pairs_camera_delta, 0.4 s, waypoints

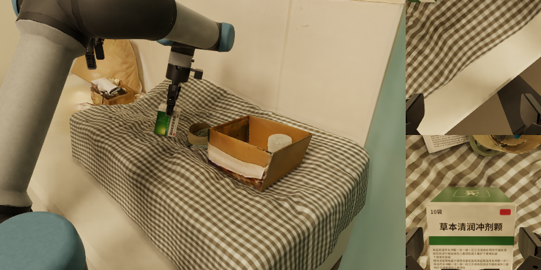R -110 -78 1083, -23 94 26, 1 27 -96, 85. L -284 -195 863, 2 88 48, 4 48 -88, 85. Camera 699, 0 -88 -48

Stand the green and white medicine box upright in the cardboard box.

R: position x=+0 y=-1 z=+0 rotation rx=+0.0 ry=-0.1 rz=+0.0 grip=-22
